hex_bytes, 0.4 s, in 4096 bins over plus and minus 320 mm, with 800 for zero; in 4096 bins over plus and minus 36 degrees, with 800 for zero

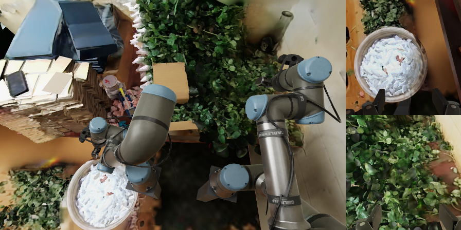R 432 661 502, 11 87 48, 97 2 -25, 87. L -437 1057 339, -31 95 -7, 21 14 97, 75. Camera 1098, 0 88 48, 100 0 0

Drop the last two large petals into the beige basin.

80080080080080080000578A8FD75777B9207D7245
